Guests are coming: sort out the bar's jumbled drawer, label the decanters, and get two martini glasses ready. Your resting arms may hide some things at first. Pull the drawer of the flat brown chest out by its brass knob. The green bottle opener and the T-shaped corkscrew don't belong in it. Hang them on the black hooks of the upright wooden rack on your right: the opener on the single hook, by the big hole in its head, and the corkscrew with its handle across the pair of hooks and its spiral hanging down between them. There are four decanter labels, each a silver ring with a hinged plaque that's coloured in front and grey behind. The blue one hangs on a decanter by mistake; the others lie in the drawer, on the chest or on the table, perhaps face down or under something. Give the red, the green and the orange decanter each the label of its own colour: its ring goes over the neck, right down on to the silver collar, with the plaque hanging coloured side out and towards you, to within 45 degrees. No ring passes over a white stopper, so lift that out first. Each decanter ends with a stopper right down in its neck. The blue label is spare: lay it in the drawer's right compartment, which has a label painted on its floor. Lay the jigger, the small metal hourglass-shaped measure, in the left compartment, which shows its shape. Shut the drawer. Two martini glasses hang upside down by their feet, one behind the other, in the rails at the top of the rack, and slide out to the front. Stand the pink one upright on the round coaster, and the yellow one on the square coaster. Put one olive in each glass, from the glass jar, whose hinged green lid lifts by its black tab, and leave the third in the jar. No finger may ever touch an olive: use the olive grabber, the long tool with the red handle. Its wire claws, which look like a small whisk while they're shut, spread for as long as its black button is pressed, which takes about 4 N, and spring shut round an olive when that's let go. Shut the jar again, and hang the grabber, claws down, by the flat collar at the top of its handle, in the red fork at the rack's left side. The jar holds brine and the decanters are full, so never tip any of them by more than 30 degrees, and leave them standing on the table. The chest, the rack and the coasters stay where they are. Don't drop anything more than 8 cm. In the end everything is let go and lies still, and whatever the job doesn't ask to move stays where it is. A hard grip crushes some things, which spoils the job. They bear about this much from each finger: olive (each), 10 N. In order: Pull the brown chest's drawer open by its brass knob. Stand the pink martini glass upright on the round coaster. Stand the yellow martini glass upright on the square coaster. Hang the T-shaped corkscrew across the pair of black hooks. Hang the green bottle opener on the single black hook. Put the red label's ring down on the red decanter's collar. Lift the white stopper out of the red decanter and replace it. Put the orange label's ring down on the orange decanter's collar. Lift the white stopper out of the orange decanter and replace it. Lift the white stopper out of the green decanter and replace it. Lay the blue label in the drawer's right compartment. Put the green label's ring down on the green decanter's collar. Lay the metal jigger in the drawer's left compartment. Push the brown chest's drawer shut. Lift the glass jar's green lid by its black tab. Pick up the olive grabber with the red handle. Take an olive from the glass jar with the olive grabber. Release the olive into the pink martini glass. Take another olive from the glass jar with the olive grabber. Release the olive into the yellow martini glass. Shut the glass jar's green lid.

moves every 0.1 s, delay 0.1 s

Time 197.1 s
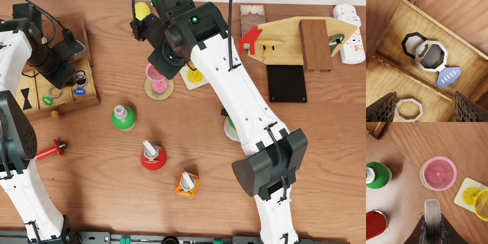C571 R488665347469593522561501579011 L418701354511599511575499434054

L478481486504492499500
L482487485502493499500
L485487489503494499500
L490492494503495499500
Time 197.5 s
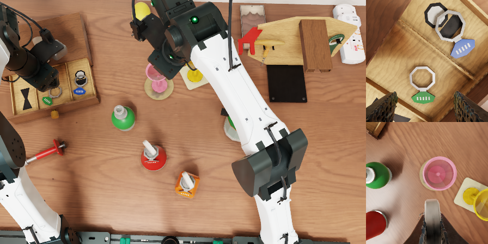C571 R488665347469593522561501579011 L410697350510599514580500440054

L494496497504497499500
L496499499504497499500
L498499499503498499500
L499497501503498499500
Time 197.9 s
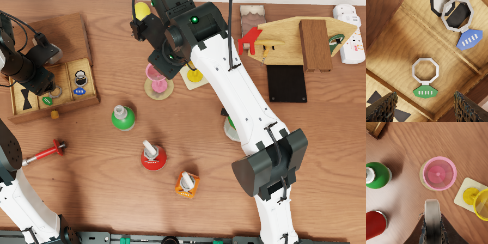C571 R488665347469593522561501579011 L407699348510599514582500442054

L500497503504499499500
L500500502504499499500
L500500502503499499500
L500496501503499499500
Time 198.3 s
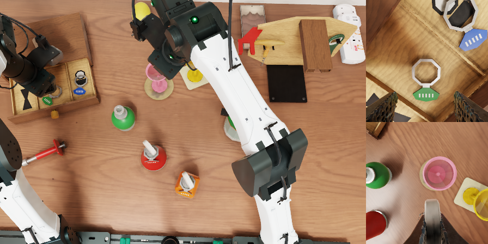C571 R488665347469593522561501579011 L407701348509599514582501443054

L500494503503499499500
L500494502503499499500
L500494502503499499500
L500493502503499499500
L500493502503499499500
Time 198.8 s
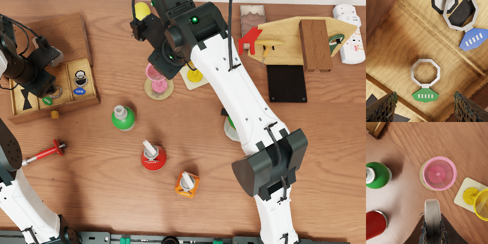C571 R488665347469593522561501579011 L407701348509599514582501443054

L500493502503499499500
L501494502
L501496501
L501498501
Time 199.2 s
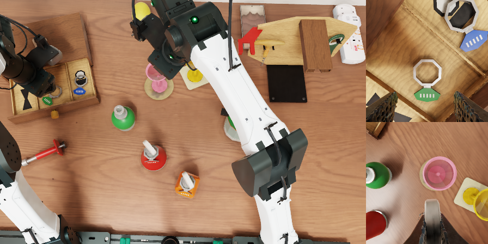C571 R488665347469593522561501579011 L407700348510598517582502443054

hold
hold
hold
L500507501500501500500
L501515502500502500500
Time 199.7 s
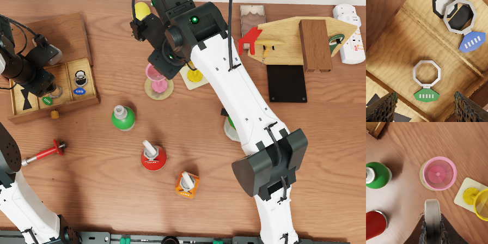C571 R488665347469593522561501579011 L407700349510598517582502443054

L501523501
L502526499498503499500
L503527498497503499500
L503527497496503499500
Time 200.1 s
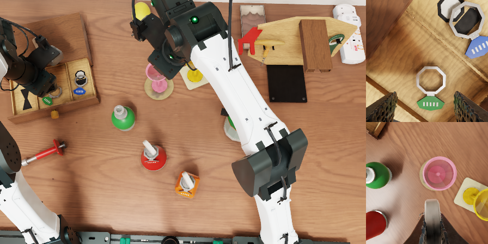C571 R488665347469593522561501579011 L407703350510597521582504443054

L503528496495503499500
L503529496495503499500
L503530496494503498500
L503530495494503498500
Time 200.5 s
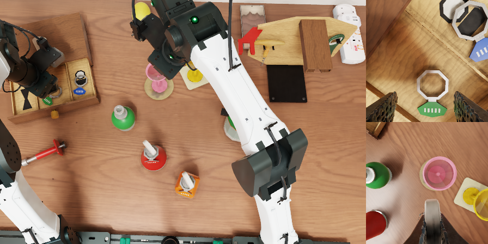C571 R488665347469593522561501579011 L407705351510597522582505443054

L503530495495503499500
L503527496495502499500
L503525495495502499500
L503522495495502499500
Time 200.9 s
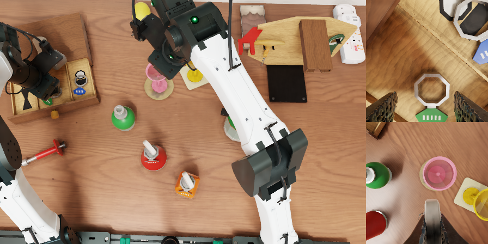C571 R488665347469593522561501579011 L407708351510597521582504442054

L503521495495502499500
L503520495495502499500
L503520495495502499500
L502516496496502499500
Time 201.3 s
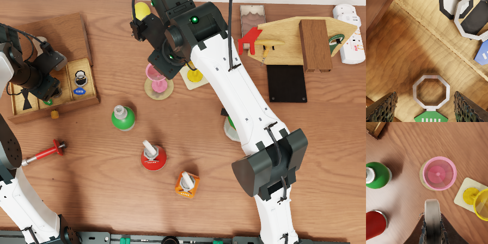C571 R488665347469593522561501579011 L407710350510597520582503442054

L502509498497502500500
L501503500
hold
hold
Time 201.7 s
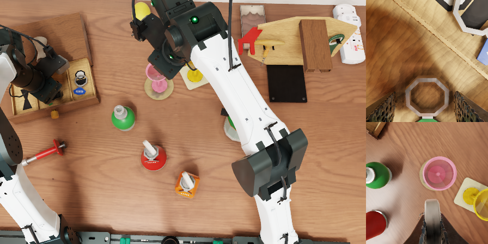C571 R488665347469593522561501579011 L407713349511598517581501441054

L499500500500500500460
L499500500500500500460
L500501500500500500465
L500501500500500500465
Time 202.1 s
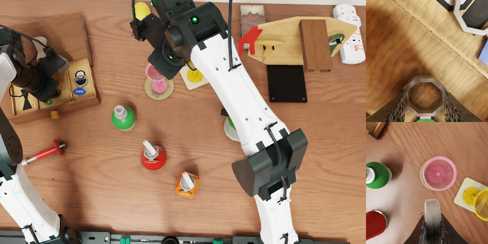C571 R488665347469593522561501579011 L407713349511598517581501441036

L500500500500500500465
L500498502
L499495503
L498486506
L498478508
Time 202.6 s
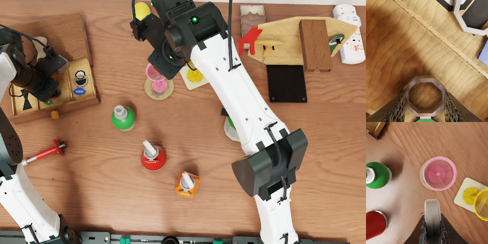C571 R488665347469593522561501579011 L407713349511598516581500441036

L499464509504499501490
L500453511506498502490
L512447504506493502490
L524440500507488503490
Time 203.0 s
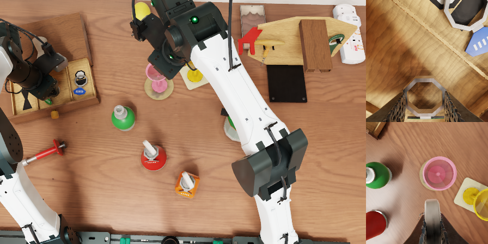C571 R488665347469593522561501579011 L408709348513599511581496441036

L534439497508484503490
L537445493508482503490
L535457487505480502490
L534467483503478501490
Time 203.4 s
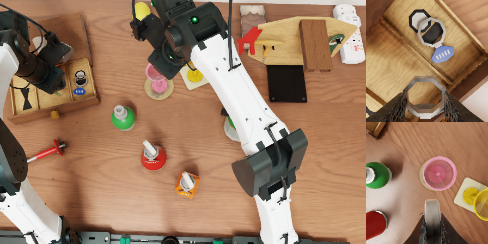C571 R488665347469593522561501579011 L418695346510598516587500450036

L534469482503477501490
L534468482503477501490
L534468482504477501490
L534470483504476501490
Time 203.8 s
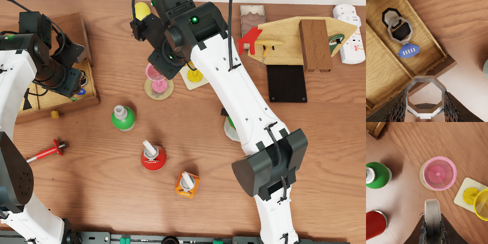C571 R488665347469593522561501579011 L431689341507598516594499465036

L532473482504477501490
L533475482504476501490
L533476481504476501490
L531478482505477501490
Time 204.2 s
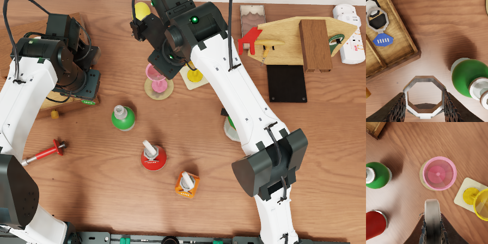C571 R488665347469593522561501579011 L444684336504599516598499482036

L528480483505477501490
L524483484505478501490
L521485485505479501490
L515486488505482501490
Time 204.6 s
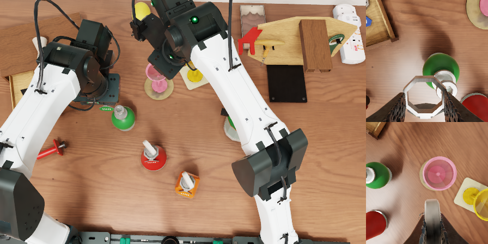C571 R488665347469593522561501579011 L455683331500599516600500498036

L508491491506486501490
L503494494506489500490
L502496496506491500490
L501495498506494500490
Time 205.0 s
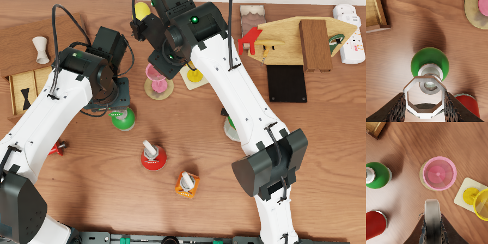C571 R488665347469593522561501579011 L459684328498599515600501508036

L500495498506496501490
L498496499506497501490
L498496499506497501490
L498495499506498501490
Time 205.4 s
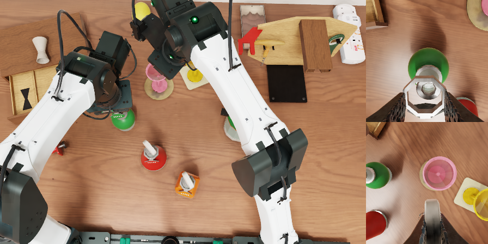C571 R488665347469593522561501579011 L459687328497599515599501512036

L499492499506498501490
L499489499505498501490
L499487500506498500490
L499487500506498500490
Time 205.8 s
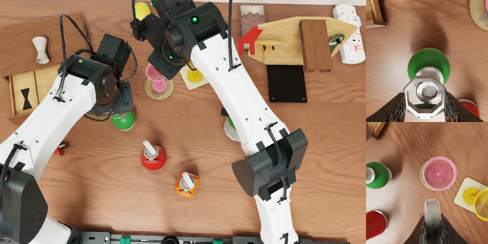C571 R488665347469593522561501579011 L459689328497599515599501512036

L499487500506498500490
L499487500506498500490
L499489500505499501490
L499493500503499501490
L499498500
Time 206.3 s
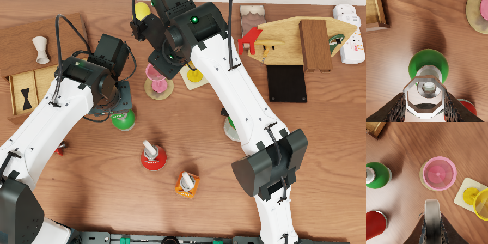C571 R488665347469593522561501579011 L459686328497598519599501513036

hold
hold
hold
hold
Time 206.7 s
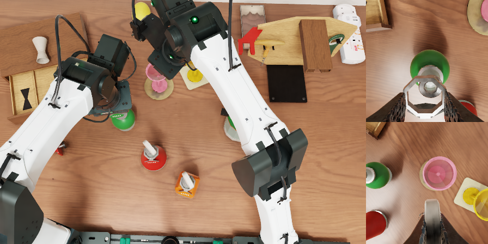C571 R488665347469593522561501579011 L459685328496598520599501514036

L502503499
L504506499
L503506499
L502506499
L501508499
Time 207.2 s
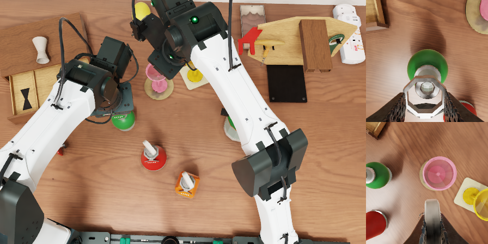C571 R488665347469593522561501579011 L460687328496598520599501513036

L501509499
L501508499
L500506500
L500504500
